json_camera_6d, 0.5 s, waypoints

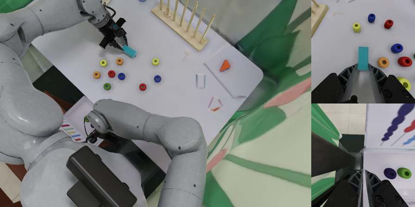R -224 144 991, -23 41 88, -73 -67 12, 3. L -136 -241 980, 42 42 80, -56 82 -13, 26. Camera 958, 0 -18 -98
{"right": {"position": [-0.224, 0.144, 0.991], "rotation": [-0.642, 0.616, -0.456, -0.732, -0.670, 0.125], "gripper": 0.003}, "left": {"position": [-0.136, -0.241, 0.980], "rotation": [0.710, 0.394, -0.583, -0.563, 0.816, -0.134], "gripper": 0.026}}

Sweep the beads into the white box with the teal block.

{"right": {"position": [-0.224, 0.144, 0.991], "rotation": [-0.643, 0.616, -0.455, -0.731, -0.671, 0.126], "gripper": 0.000}, "left": {"position": [-0.163, -0.179, 0.982], "rotation": [0.717, 0.389, -0.579, -0.560, 0.815, -0.146], "gripper": 0.019}}
